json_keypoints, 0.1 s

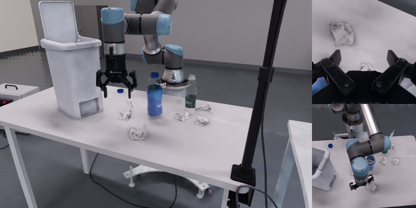R 643 393 156, 2 2 -100, 75 -66 0, 88. Camera 1030 1127 484, -56 -72 -40, -79 61 0
{"arm": {"points": [640.6, 389.9, 276.4, 602.3, 428.4, 156.6, 683.1, 357.3, 156.3]}}

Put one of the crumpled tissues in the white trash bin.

{"arm": {"points": [603.1, 436.7, 181.7, 559.3, 467.1, 61.4, 648.3, 406.3, 62.0]}}
